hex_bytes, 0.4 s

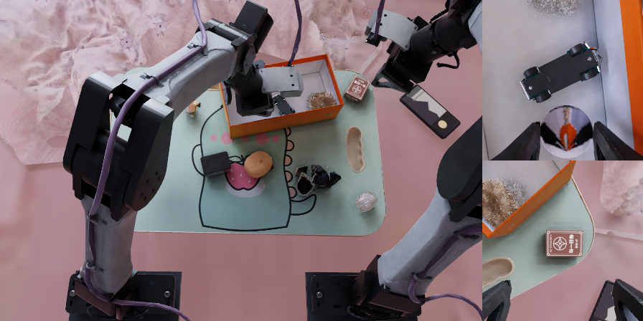R 284 580 378, -28 94 21, 47 -6 88, 73. L 51 663 337, 40 92 1, 9 -2 -100, 37. Camera 714, 0 95 30, 100 0 0

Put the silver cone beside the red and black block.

8917948268037BB8A03B07968706077BB7FE8A7A08
